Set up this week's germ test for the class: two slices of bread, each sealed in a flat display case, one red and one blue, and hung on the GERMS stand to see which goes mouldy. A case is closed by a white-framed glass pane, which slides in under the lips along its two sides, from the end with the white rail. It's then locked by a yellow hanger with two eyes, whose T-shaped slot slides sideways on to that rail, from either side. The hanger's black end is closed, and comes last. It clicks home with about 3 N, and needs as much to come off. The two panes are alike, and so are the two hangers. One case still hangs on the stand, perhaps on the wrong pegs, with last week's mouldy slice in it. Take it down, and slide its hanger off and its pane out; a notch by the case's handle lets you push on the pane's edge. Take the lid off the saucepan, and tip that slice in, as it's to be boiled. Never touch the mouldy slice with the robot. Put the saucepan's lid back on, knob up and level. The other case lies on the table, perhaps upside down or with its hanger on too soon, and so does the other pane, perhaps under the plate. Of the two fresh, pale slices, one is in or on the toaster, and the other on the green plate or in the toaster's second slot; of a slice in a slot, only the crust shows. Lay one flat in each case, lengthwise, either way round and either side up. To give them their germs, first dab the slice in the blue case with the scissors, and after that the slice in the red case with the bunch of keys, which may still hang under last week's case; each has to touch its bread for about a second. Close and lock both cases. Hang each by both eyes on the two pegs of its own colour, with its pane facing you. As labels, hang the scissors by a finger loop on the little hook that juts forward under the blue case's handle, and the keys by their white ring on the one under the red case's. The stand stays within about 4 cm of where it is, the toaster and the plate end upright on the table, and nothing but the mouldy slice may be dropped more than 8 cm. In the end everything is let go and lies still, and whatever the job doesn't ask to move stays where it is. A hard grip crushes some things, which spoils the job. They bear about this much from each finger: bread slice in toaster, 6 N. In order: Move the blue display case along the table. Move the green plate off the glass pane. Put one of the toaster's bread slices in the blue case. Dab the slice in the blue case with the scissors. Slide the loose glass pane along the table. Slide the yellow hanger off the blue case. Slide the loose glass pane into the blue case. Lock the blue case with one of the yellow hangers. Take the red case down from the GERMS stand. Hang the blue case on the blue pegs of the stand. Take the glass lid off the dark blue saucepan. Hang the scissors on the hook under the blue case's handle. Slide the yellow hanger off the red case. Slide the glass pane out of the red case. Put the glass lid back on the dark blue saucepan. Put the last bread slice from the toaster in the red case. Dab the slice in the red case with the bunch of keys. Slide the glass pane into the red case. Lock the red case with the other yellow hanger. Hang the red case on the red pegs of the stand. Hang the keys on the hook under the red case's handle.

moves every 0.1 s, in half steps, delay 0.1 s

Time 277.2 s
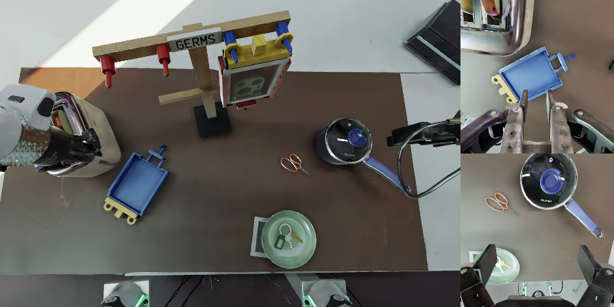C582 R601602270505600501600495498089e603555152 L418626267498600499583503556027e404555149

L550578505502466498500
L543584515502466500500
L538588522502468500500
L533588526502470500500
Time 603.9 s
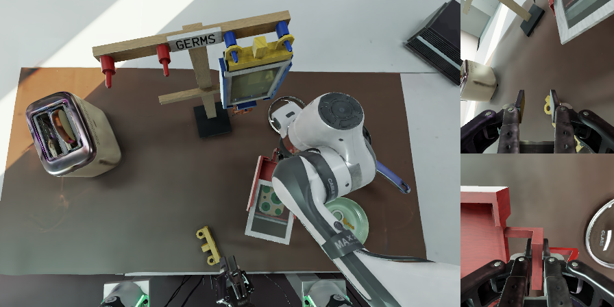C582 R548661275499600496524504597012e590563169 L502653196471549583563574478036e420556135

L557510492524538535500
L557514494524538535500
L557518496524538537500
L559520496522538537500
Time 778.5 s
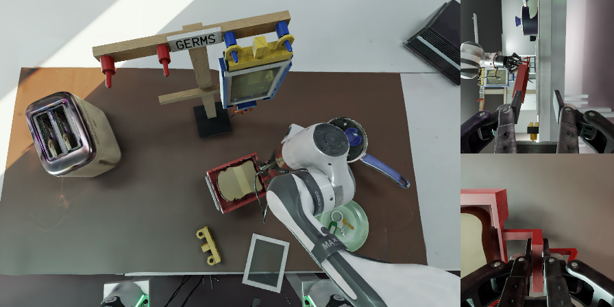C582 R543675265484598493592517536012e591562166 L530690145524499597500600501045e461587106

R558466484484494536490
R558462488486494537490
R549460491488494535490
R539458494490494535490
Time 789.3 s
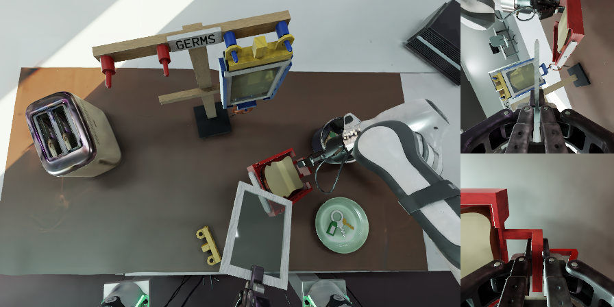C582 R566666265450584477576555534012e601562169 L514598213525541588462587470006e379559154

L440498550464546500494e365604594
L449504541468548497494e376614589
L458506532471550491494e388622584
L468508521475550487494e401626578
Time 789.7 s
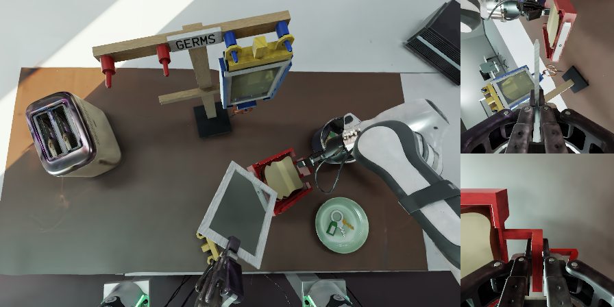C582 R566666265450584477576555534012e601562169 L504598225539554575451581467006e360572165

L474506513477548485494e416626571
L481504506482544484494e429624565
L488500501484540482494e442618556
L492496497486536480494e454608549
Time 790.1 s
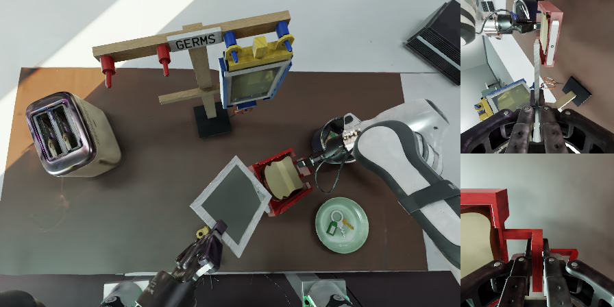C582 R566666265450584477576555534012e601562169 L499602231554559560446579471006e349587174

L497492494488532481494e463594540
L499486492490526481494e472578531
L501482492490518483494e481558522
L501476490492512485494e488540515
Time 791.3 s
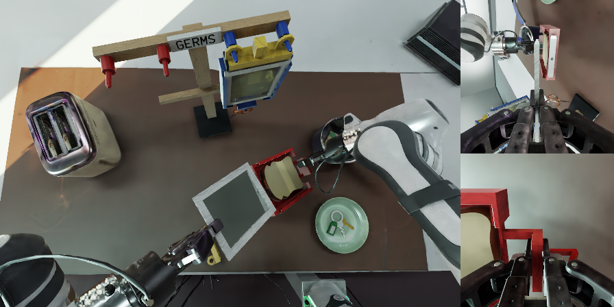C582 R566666265450584477576555534012e601562169 L498602230569557546448582476006e342602180

L502496500
L504500498
hold
hold
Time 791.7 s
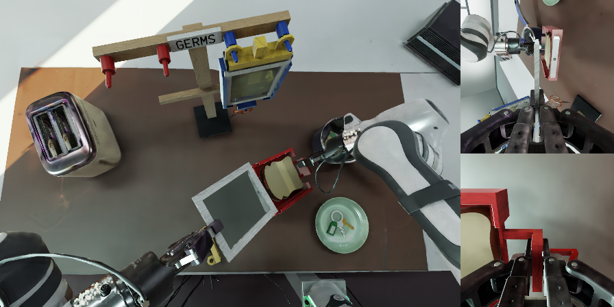C582 R566666265450584477576555534012e601562169 L498601230570556545449583476006e342603181

L498502504
L498502504
L498502504
L498504504
L498504502
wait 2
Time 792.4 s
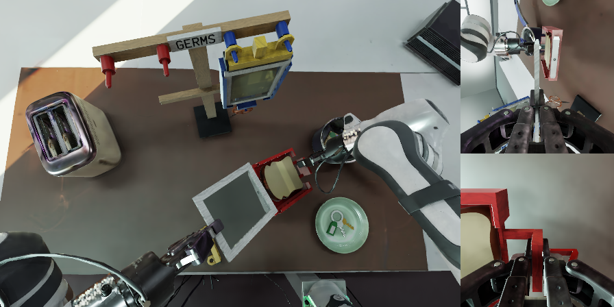C582 R566666265450584477576555534012e601562169 L498601230569556545449582476006e342603181

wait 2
L510516503
L519530506502498500494
L529546507504498498494
L539554508504498496494
L540554502505500494494
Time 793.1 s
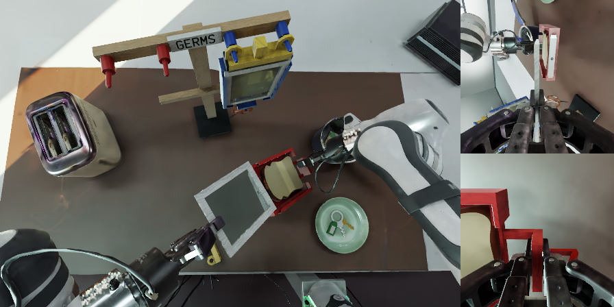C582 R566666265450584477576555534012e601562169 L499605232568557546448582476006e343603181

L536550500503500494494
L525542497503500494494
L513536495503498494494
L505528492502498496494
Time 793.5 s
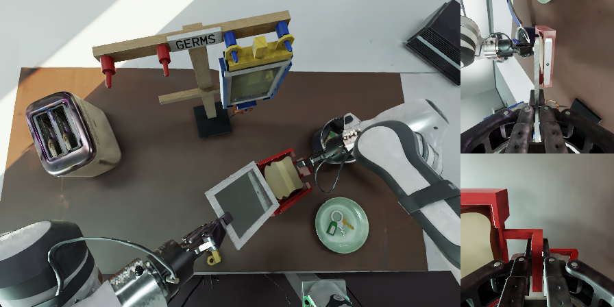C582 R566666265450584477576555534012e601562169 L503612232568557546447582477006e345602184

L501524490500498498494
L501518488
L501514488
L503512488500498498494
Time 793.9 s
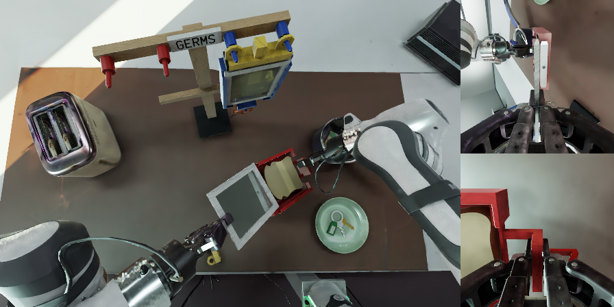C582 R566666265450584477576555534012e601562169 L504614231568558545446581477006e345602184

L503510488
L504510486500496500494
L506508483
L506508485498498500494
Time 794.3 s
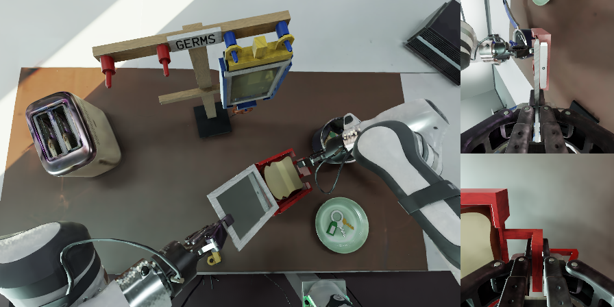C582 R566666265450584477576555534012e601562169 L504615231568558545446581477006e345602184

L504508486496502500494
L503508488494504499494
L503508488492506499494
L503506490492508499494
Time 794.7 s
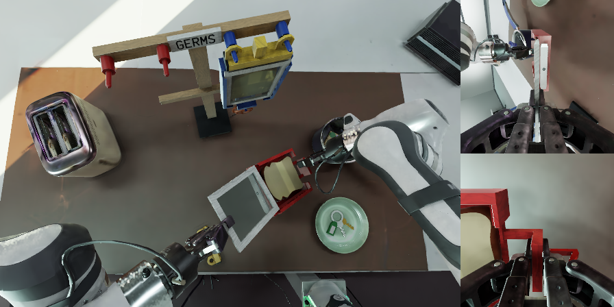C582 R566667265450584477576555534012e601562169 L504615230568559544446581477006e346601184

L503506490492510499494
L507510493492510497494
L508514497492512497494
L512516499490512495494
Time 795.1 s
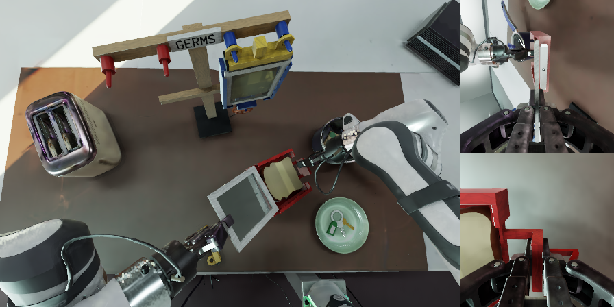C582 R566667265450584477576555534012e601562169 L504615230568560542444580476006e346601184

L516518502489514495494
L520520502489514493494
L522522504489516491494
L523524507487514489494
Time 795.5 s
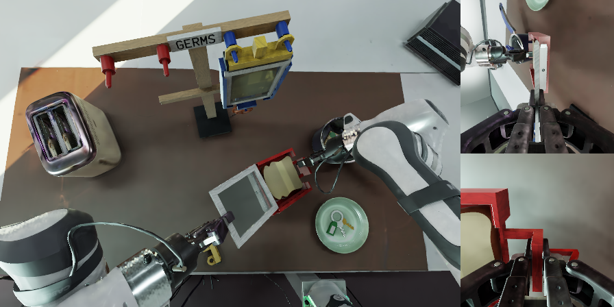C582 R567667265450584478577554534012e601562169 L504616232569561539443579477006e346602185

R492498495 L525526509487514489494
R489498495 L525528509487514489494
R487498493 L527528507489512489494
R487498493 L525530507489512491494
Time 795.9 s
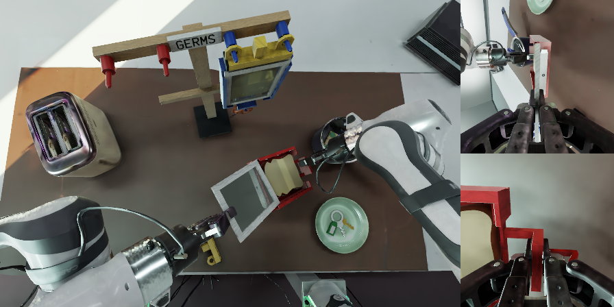C582 R568667266450584479578554533013e601562169 L506617234572560535445580477006e347605187

R487498493 L523530509491510491494
R490496495 L523528511491510491494
R492496495 L521528514491508491494
R492496495 L518526518493508493494
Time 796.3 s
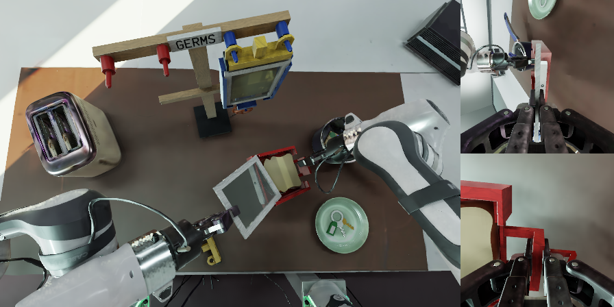C582 R567667266450584478577554533013e601562170 L508619235574559532446581477007e348608189

R494496495 L514524516493506493494
R494496495 L513522513494504495494
R492496495 L511522513494504495494
R492496495 L511522513494504495494
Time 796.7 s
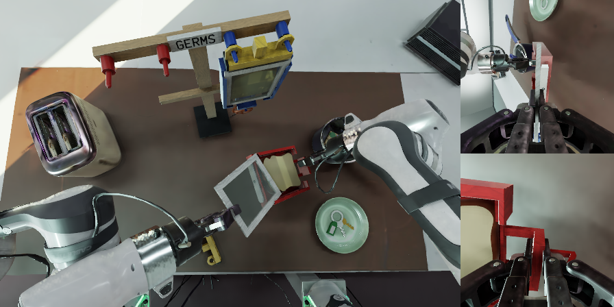C582 R567667266451584478577554533013e601562170 L508619235575558531447581477006e348609190

R494496495 L511522513494504495494
R494496495 L511522513494504495494
R494496495 L511522513494504495494
R494496495 L511522513494504497494
R494496495 L511522511494504497494
R494496495 L511522511494504497494
R494496495 L511522511494504497494
R494496495 L511522511494504497494
R494496495 L511522511494504497494
R494496495 L503514508494504497494
R494494495 L495506506494504497494
R494496495 L488500501494504495494
R494496495 L480494498496502496494
R496496496 L472488495
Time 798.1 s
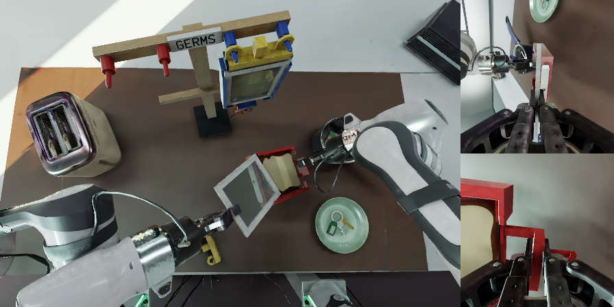C582 R566667265451584478577554533013e601562170 L508618235576558529447581476006e348609190

R500496498 L465484492
R504498498 L461482492e468518476
R508500503 L459480489e467516472
R510500505 L458476483
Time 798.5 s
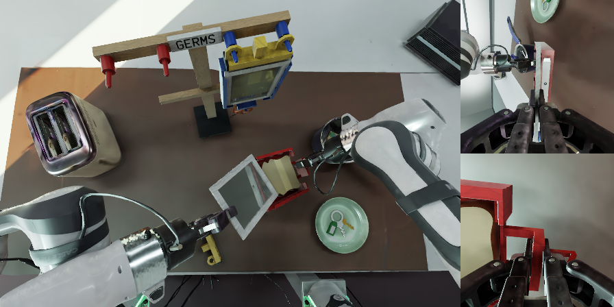C582 R565666264450583476575555535013e601562170 L505615235576558529447581476006e346609188

R509500507502506498490 L458472477496504496494
R511502509500506498490 L463464468495506491494
R511502509500506498490 L468456462495510487494
R509504507500506498490 L470450461494510485494e468536480
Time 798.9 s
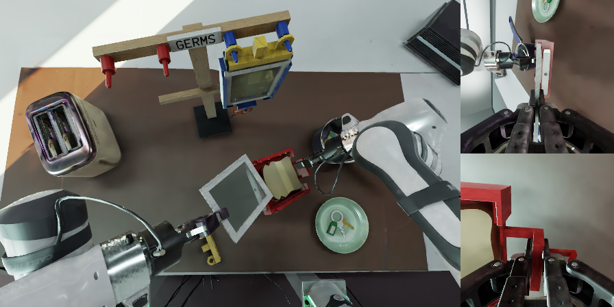C582 R565666264450583476575555536012e601562169 L501610234576558529447581475006e343608185

R505504507 L470448459492512483494e470536481
R499504506 L475466467493508487494
R498504504 L483482476497506490494
R498504504 L488494479497506492494
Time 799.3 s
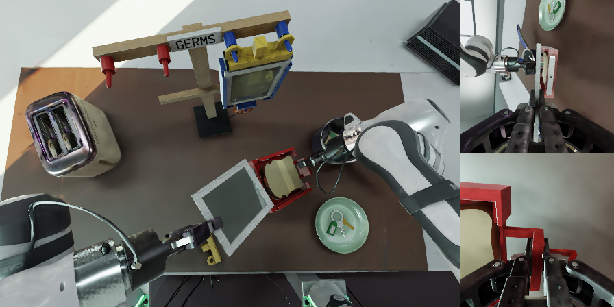C582 R567666265450584477576555535012e601562169 L498603231579556525450583475006e341609182

R496504502 L494500479497506494494
R496504500 L494500481497506494494
R496504500 L494500481499504494494
R496504500 L494500483499504494494
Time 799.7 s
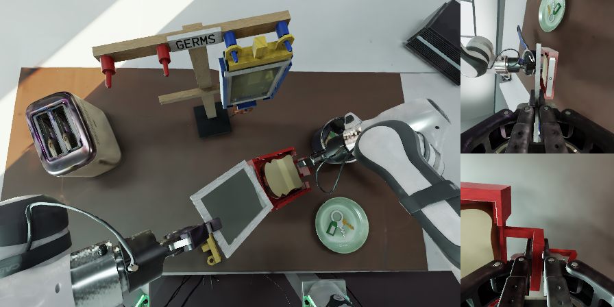C582 R567666265450584477576555534012e601562169 L498603230580555524450583475006e340610182

R496502500 L493498489499502494494
L494498495
hold
hold
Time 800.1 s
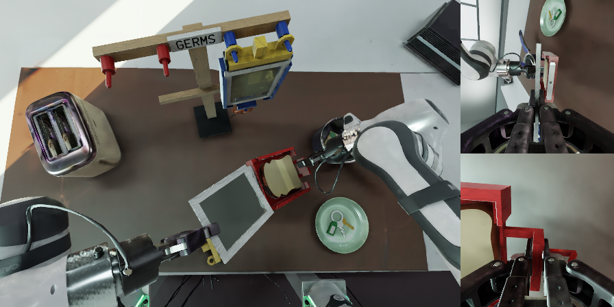C582 R566666265450584477576555534012e601562169 L497603228582553522452584475006e339613182

L504500504
L506500505
L506502505
L504502504
L504502504
L503502506
L503502506
L512514517502502502494
L521528528500506500494
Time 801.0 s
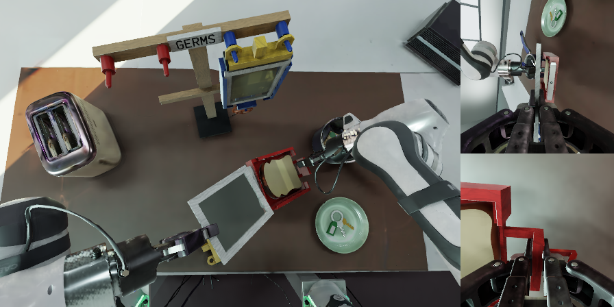C582 R566666265450584477576555534012e601562169 L496603228582553522453584475006e338614182

L528536539500508500494
L531534544500510498494e525498529
L530524539500508498494e523494527
L527518533500506498494
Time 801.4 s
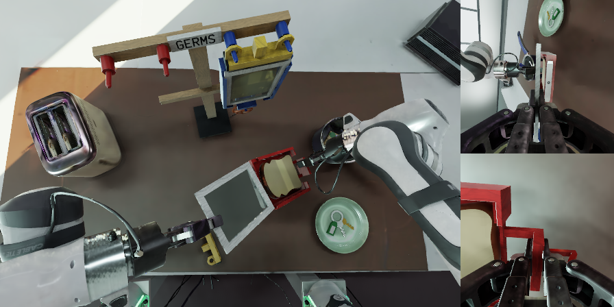C582 R566666265450584477576555534012e601562169 L499609232583552519452585477006e340615184

L519514526498504500494
L516512524
L514510524500504500494
L510510519e510484505
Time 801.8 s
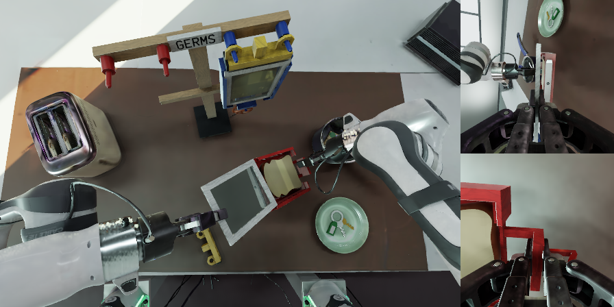C582 R566666265450584477576555534012e601562169 L501612234584552517452585478006e341615186

L508512515e506482501
L505514511
L501512508
L499506506
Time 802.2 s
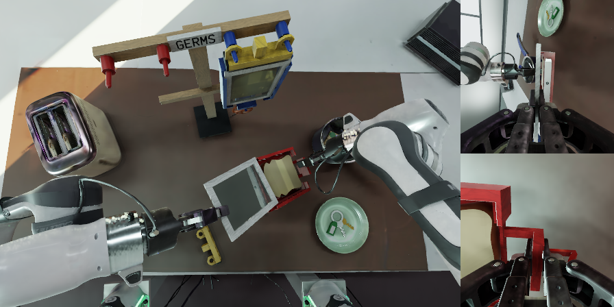C582 R566666265450584477576555534012e601562169 L502614235584551517452585479006e342615186

L497502506
L497500506
L497500506
L497500506
L497500506
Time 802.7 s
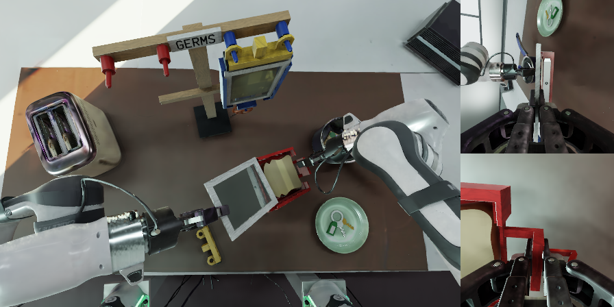C582 R566666265450584477576555534012e601562169 L502615235584551516452585479006e342614186

L500500504
hold
hold
hold
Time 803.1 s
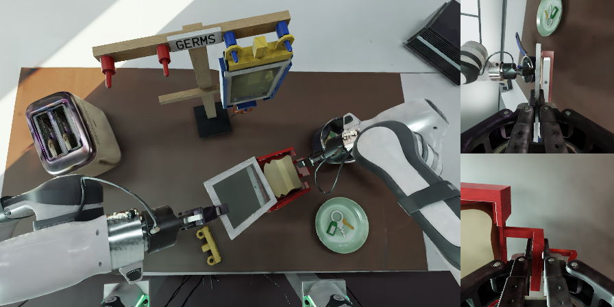C582 R566666265450584477576555534012e601562169 L502615236584552516452585479006e342613186

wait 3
L498504498
L494508495498500502494
L497508492
L497506488498500504494
L498506486
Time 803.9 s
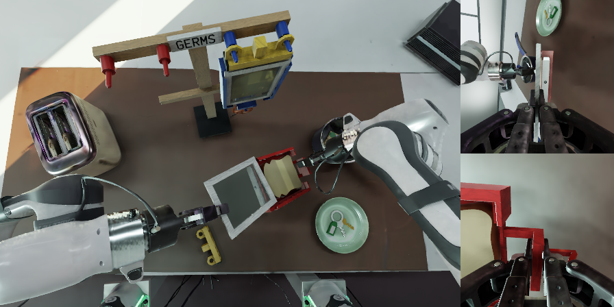C582 R566666265450584477576555534012e601562169 L502615236584552516451585478006e342613186

L500506482
L500504480497500506494e499482492
L501504476497500506494e501482492
L500502478497502506494
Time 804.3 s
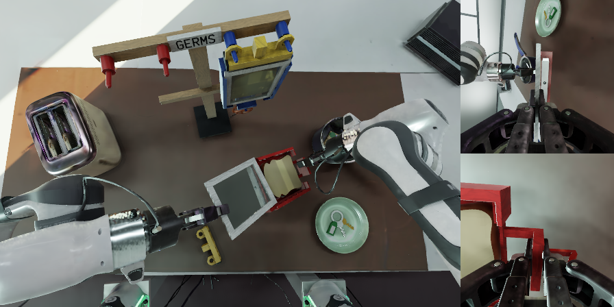C582 R566666265450584477576555534012e601562169 L502615235583553516451584478006e342612185

L498502482497504506494
L498502484496506504494
L495504487496508504494
L495504489494510503494
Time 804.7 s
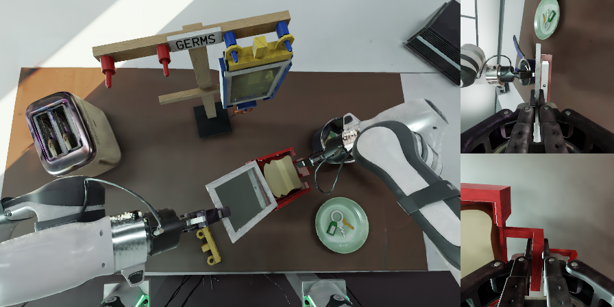C582 R566666265450584477576555534012e601562169 L502615234583554514450583477006e342611185

L495504489494510503494
L497504490494508503494e501518508
L497504488496506504494e501518508
L500504486496506502494
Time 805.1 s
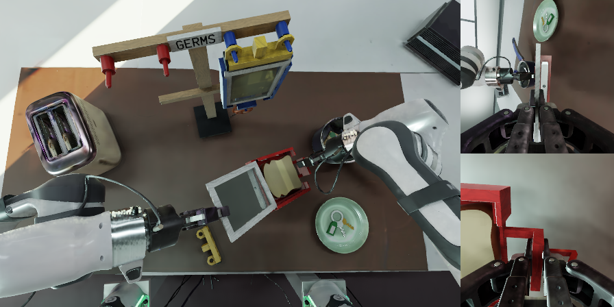C582 R566667265450584477576555534012e601562169 L502615234583554511449583477006e342611185

L500504486498506502494
L500504486498506502494
L499502488
L499500490
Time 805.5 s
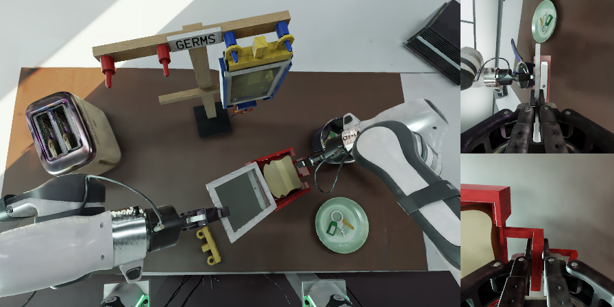C582 R566667265450584477576555534012e601562169 L502616234583555510448582478006e343611186

L499498492
L499498494
L498496496
L500496498
